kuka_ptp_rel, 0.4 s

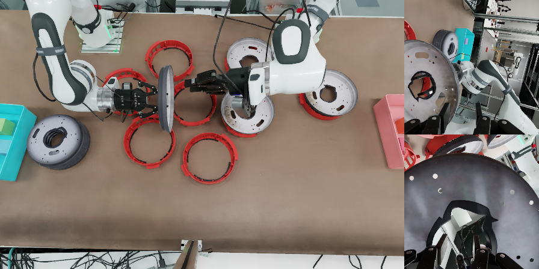R joints 37 21 -21 -128 107 94 63, 480 -112 269, -1 100 -2, -86 0 51, 39. L joints -10 14 -23 -105 -81 125 10, 513 -9 429, -7 -95 -31, 16 -31 94, 39. Camera 881 24 1056, -33 0 -95, -1 100 0

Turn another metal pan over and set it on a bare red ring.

R: PTP_REL {A1 -0.06, A2 0.00, A3 -0.02, A4 -0.05, A5 -0.02, A6 -0.19, A7 0.06}
R: GRIP(79.2)
L: PTP_REL {A1 0.14, A2 0.01, A3 -0.17, A4 0.06, A5 0.13, A6 0.03, A7 -0.13}
L: GRIP(38.1)
